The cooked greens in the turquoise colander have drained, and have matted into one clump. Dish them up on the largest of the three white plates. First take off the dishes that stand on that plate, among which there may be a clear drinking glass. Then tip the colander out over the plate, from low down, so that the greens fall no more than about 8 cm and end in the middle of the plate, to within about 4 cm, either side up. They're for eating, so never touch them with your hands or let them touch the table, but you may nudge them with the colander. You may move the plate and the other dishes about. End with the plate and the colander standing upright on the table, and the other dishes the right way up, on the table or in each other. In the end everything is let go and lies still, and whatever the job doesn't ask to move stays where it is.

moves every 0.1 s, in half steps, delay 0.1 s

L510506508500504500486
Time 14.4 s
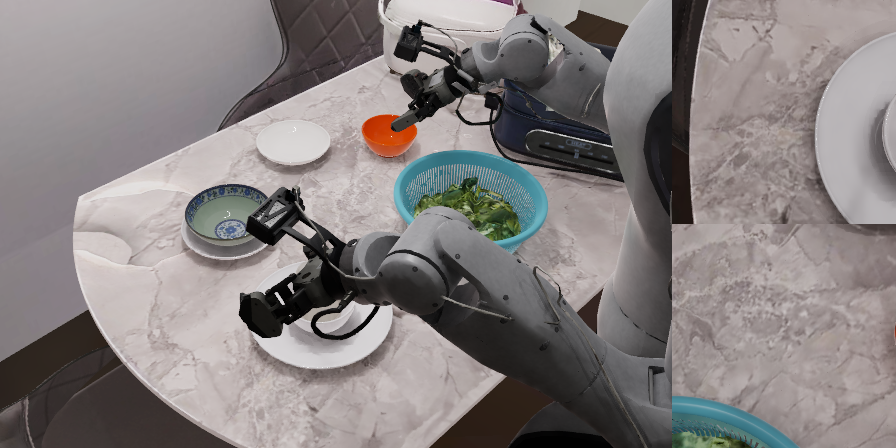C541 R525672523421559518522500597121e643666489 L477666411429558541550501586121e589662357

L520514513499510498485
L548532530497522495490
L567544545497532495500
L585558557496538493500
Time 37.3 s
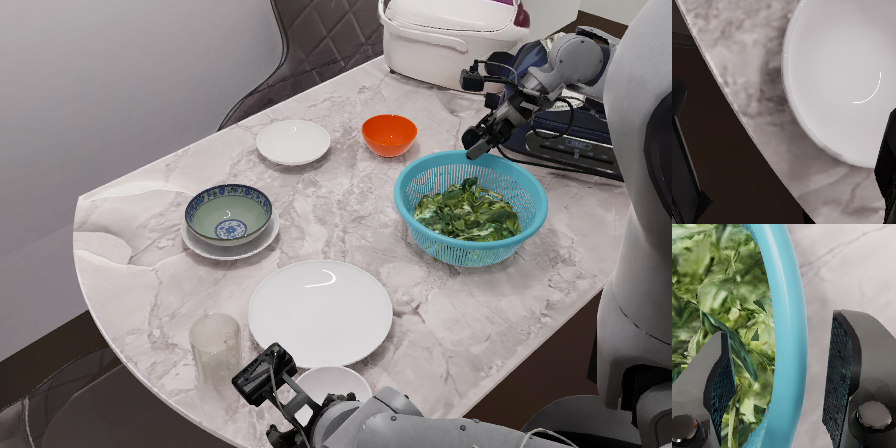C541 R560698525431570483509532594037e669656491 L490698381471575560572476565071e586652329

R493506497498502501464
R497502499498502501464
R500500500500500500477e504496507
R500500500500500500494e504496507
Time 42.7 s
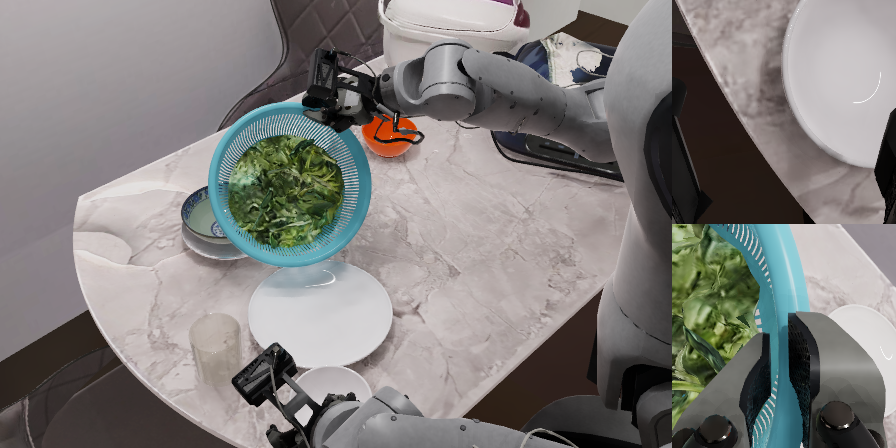C541 R487657499414540532510452587007e611661499 L490698381471575560572476565071e586652329

R523496433532498508494
R524498420533496510494
R524496420533498510494
R524496427530498509494
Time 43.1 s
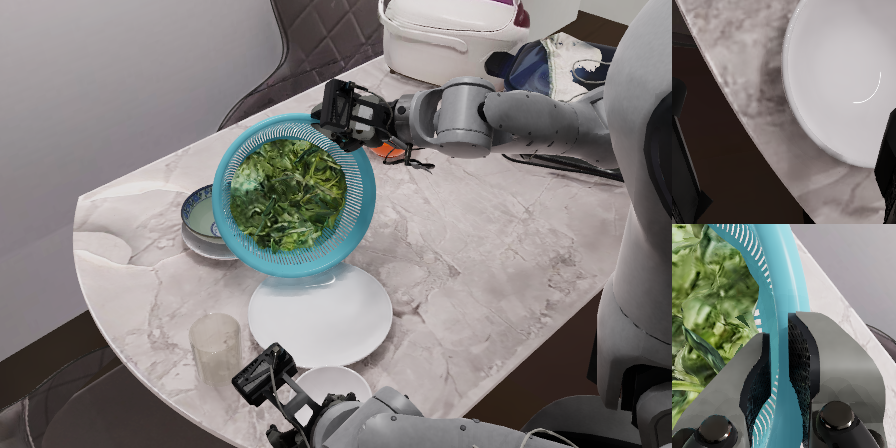C541 R491655488412527539514435575007e612662497 L490698381471575560572476565071e586652329

R522500431528498506494
R519502442525500505494
R516502447520500506494
R513502454520500506494
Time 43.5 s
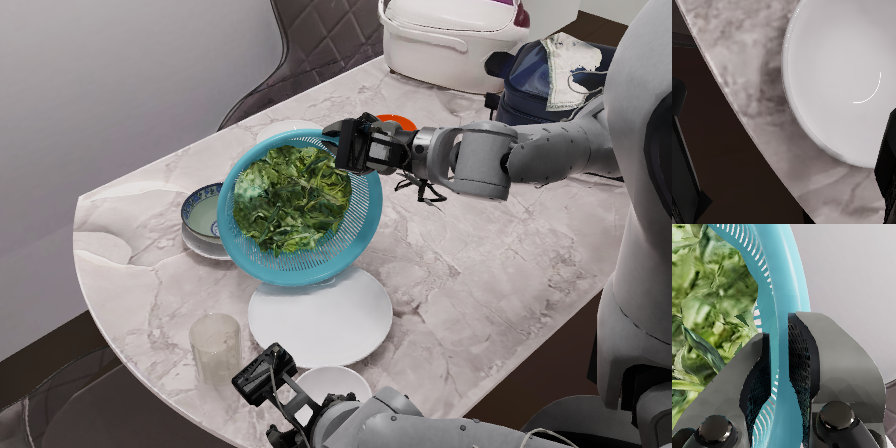C541 R495654474411512543519422560007e612663492 L490698381471575560572476565071e586652329

R512502456519500504494
R515504457518498505494
R515502457519498507494e512506471
R515504457520500506494e510506467
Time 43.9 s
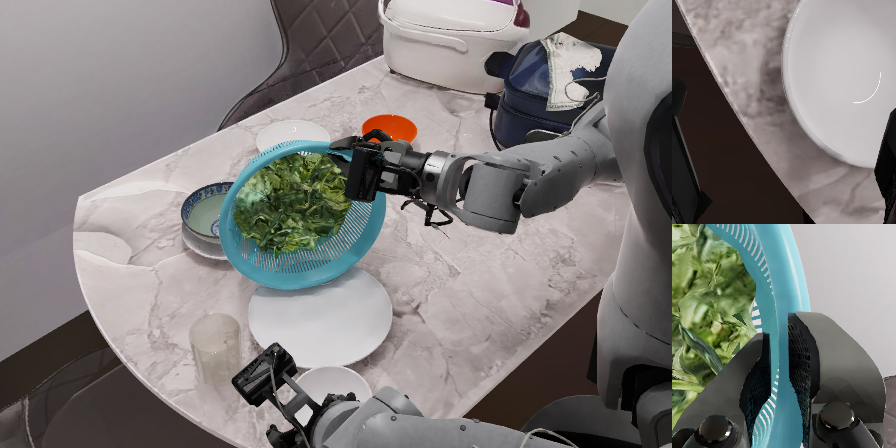C541 R497653466410501544523415548007e612664489 L490698381471575560572476565071e586652329

R514508455518500502494
R511506466514500503494
R507504478508500502494
R503506491
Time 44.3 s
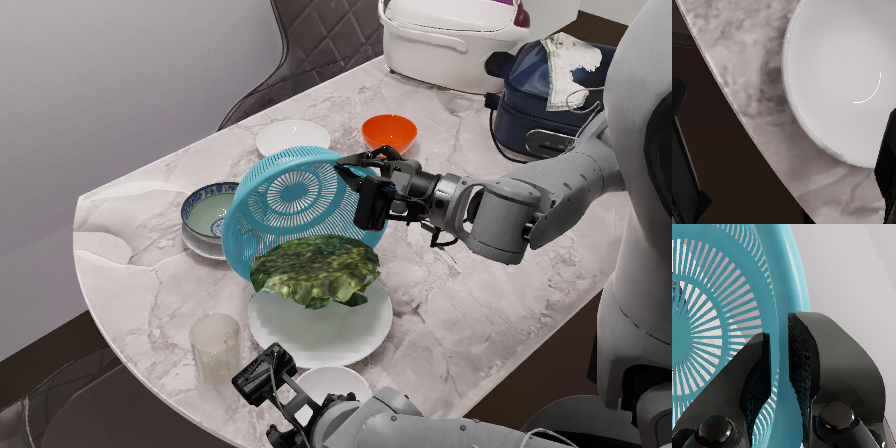C541 R499653460410494544525412540007e613665485 L490698381471575560572476565071e586652329

R501504494
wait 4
R501500504
R500498507
R496494519
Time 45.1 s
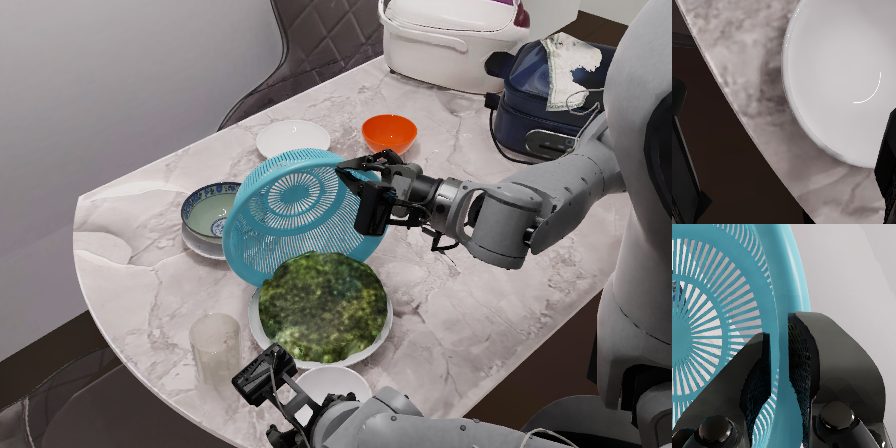C541 R500654459410494544525411539007e613665485 L490698381471575560572476565071e586652329

R491490530
R487484542497502499494
R484480549496502501494
R482476557493500500494
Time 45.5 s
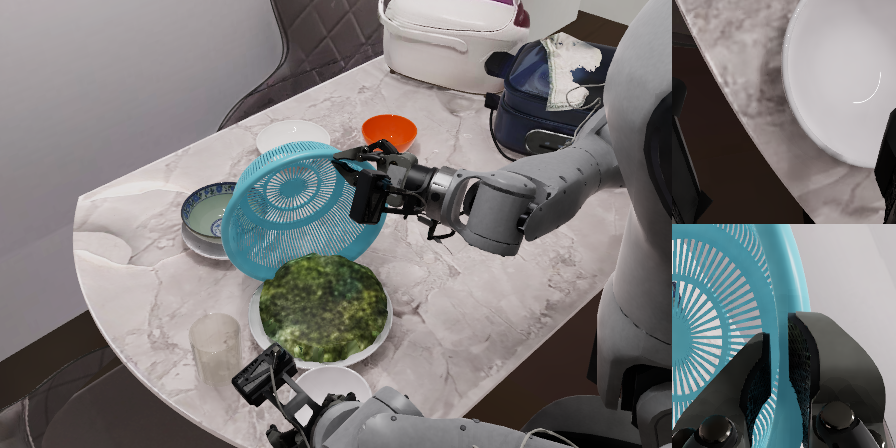C541 R497652466410496544524412541007e613664489 L490698381471575560572476565071e586652329

R480476565490500499494
R478474576486502497494
R476476580482502495494
R474476591478502495494
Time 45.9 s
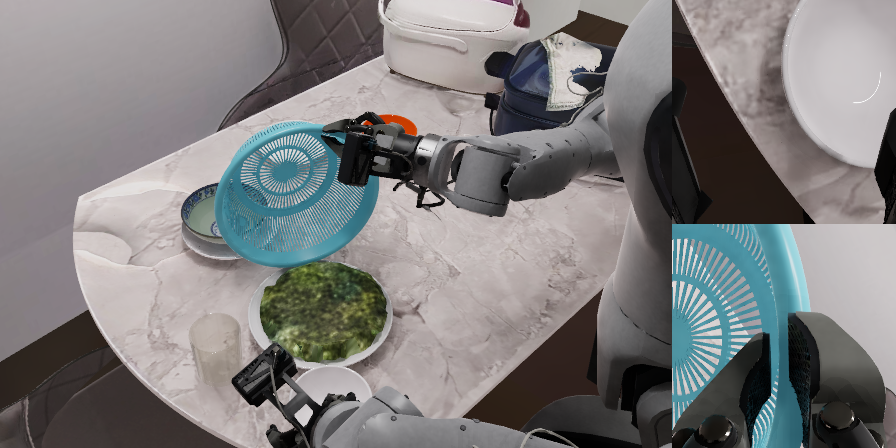C541 R493649479410505543520416551007e613663495 L490698381471575560572476565071e586652329

R472480600472502494494
R472486607468502492494
R473488608466502491494
R487498601465504490494
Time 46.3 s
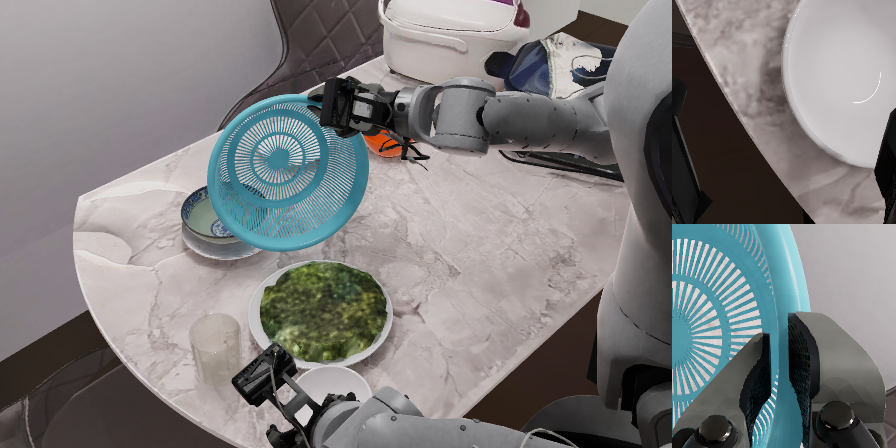C541 R487649497411522540513429569007e612661500 L490698381471575560572476565071e586652329

R502506594463504491494
R525522579459504488494
R543534570456504488494e534508501
R554546560455504486494e541512497
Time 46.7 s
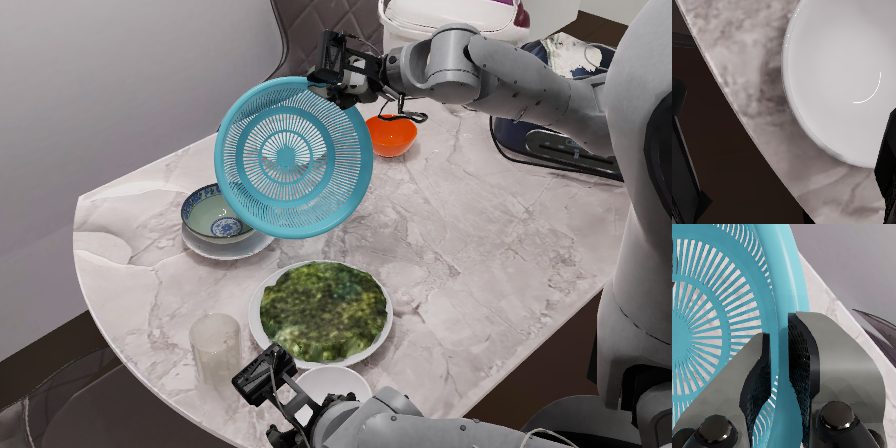C541 R491653512414540531509451587007e615661503 L490698381471575560572476565071e586652329

R557552558455504486494
R558554556455504486494
R559558557454504485494
R560564552454504485494
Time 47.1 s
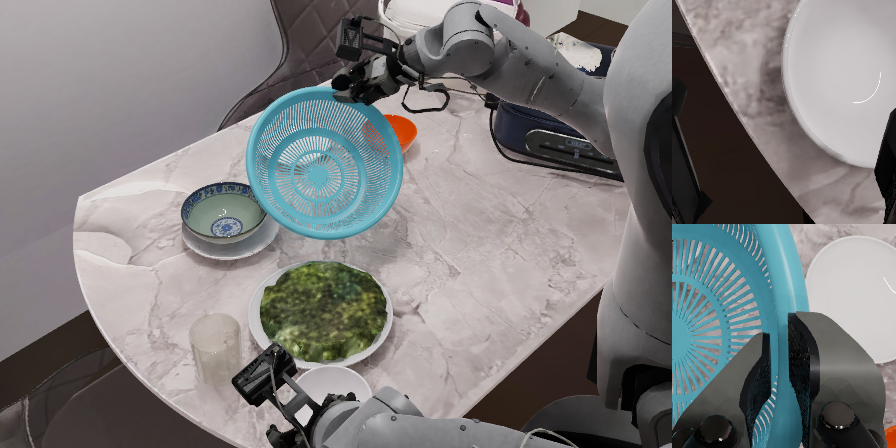C541 R501664521419557515506482598007e622663503 L490698381471575560572476565071e586652329

R560570552455504486494
R563576545454504485494
R564578544456504483494
R558578538460504486494
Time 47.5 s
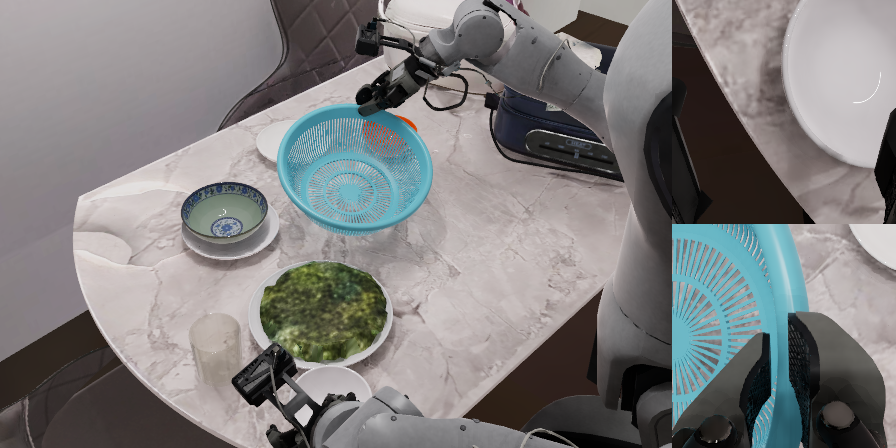C541 R513678528426567495506515599007e628663504 L490698381471575560572476565071e586652329

R554580532462504486494
R538574521475502490494e526494519
R525568517486502493494e525494520
R515554509494500494494
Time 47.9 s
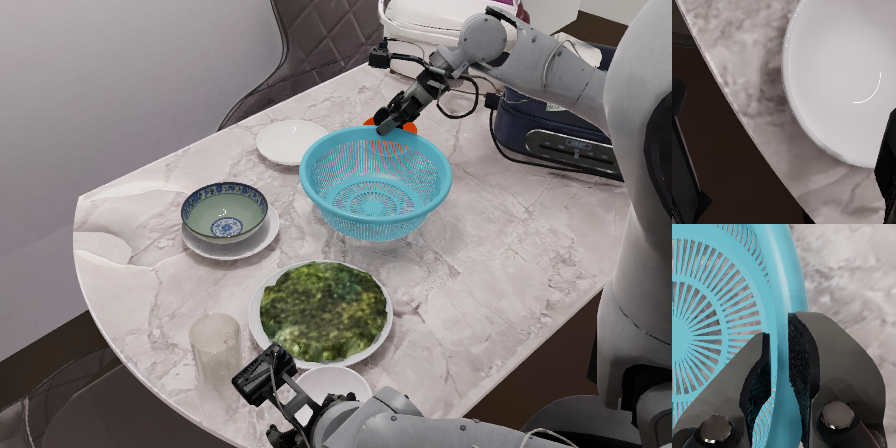C541 R520693532430569483509533594007e632663505 L490698381471575560572476565071e586652329

R508540502
R502520499
R502512499
R500506500
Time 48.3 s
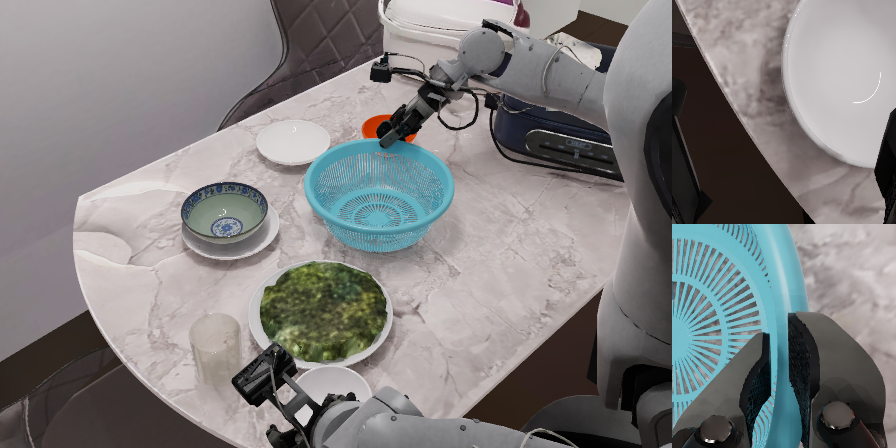C541 R521698532431570482510534594007e633662506 L490698381471575560572476565071e586652329

hold
hold
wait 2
R502502499500500500531
R502502499500500500531
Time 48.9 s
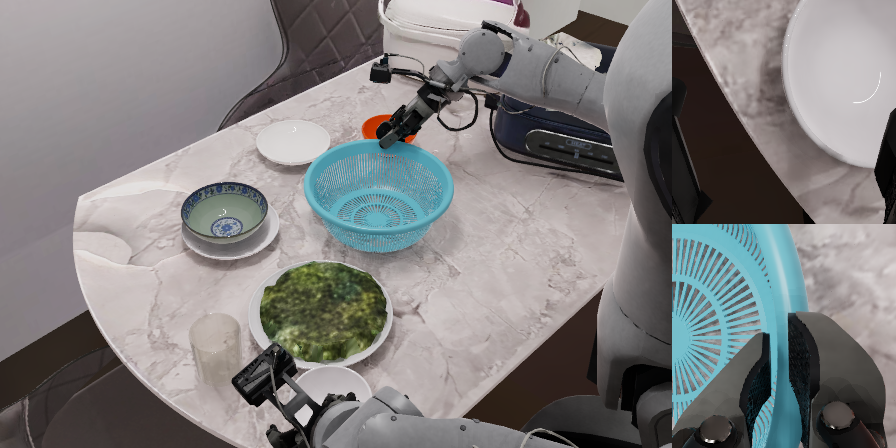C541 R521698532431570482510534594009e633662506 L490698381471575560572476565071e586652329

R502500499500500500524
R500498500500500500506
hold
hold
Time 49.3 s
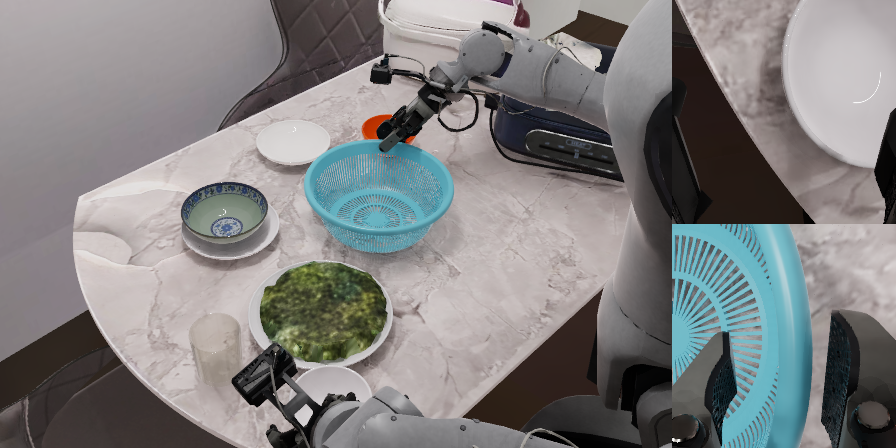C541 R521698532431570482510534594036e633662506 L490698381471575560572476565071e586652329

hold
R504494502
R509490503
R525476510
R539462513
R550450518501500502536
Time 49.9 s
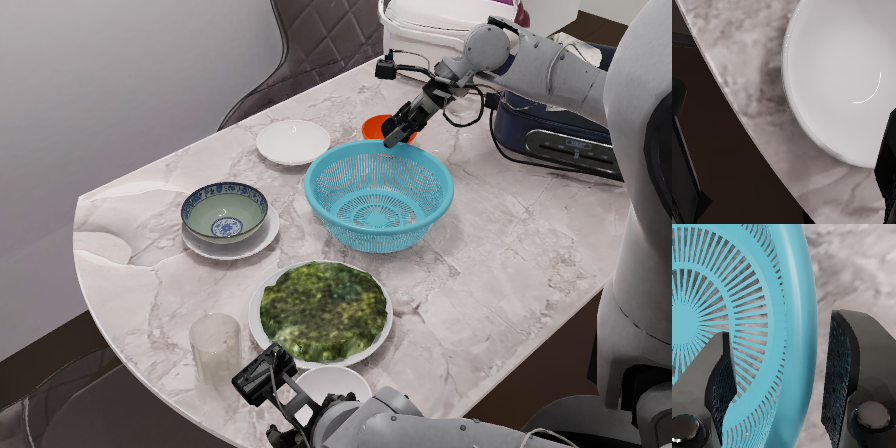C541 R526694533431570481509534593036e637662507 L490698381471575560572476565071e586652329

R555448519501500502536e555482526
R543462518502502499525e548480530
R530476514503500498507
R515490505
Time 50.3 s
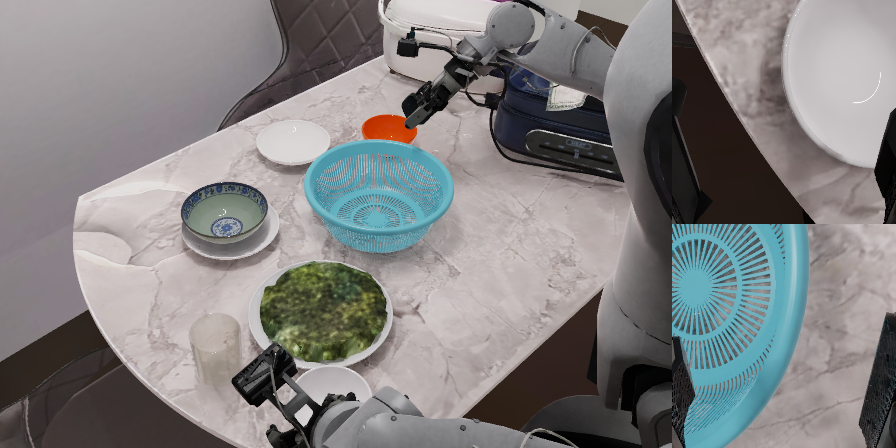C541 R534686535430569481509535593072e644660510 L490698381471575560572476565071e586652329

R506496506
hold
hold
hold
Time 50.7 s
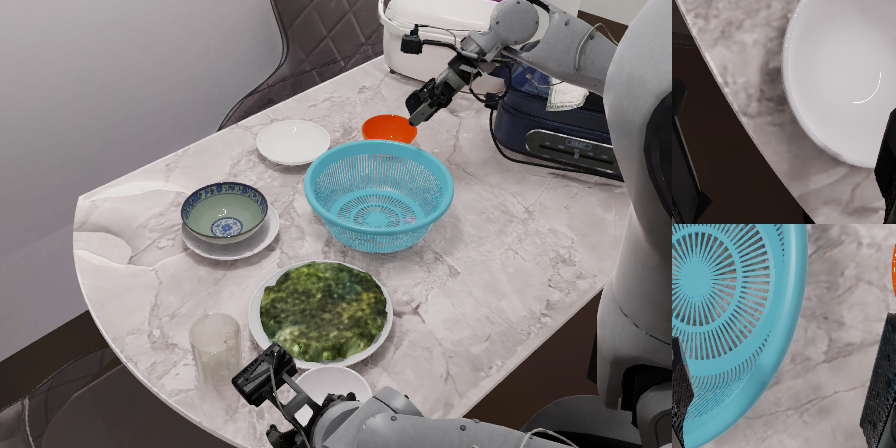C541 R534685536431569481509534593072e645659511 L490698381471575560572476565071e586652329

hold
hold
hold
hold
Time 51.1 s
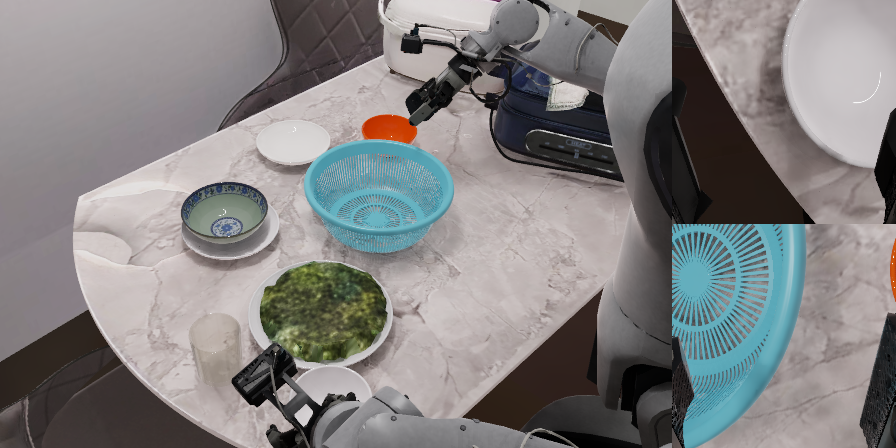C541 R534685536431570481509534594072e645659511 L490698381471575560572476565071e586652329

hold
hold
hold
hold
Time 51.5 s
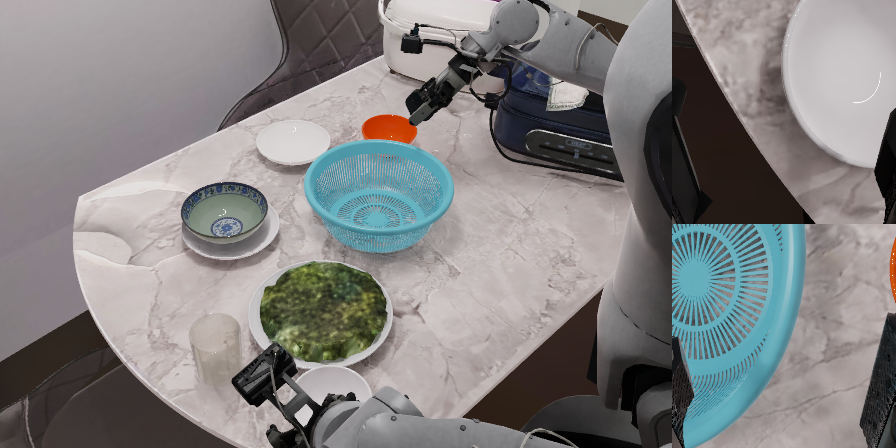C541 R534685536431570481509534594072e645659511 L490698381471575560572476565071e586652329

hold
hold
hold
hold
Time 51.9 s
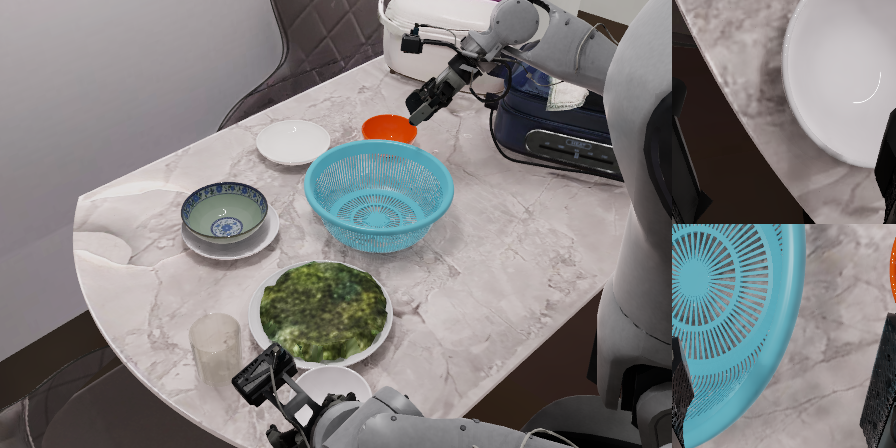C541 R534685536431570481509534594072e645659511 L490698381471575560572476565071e586652329

done
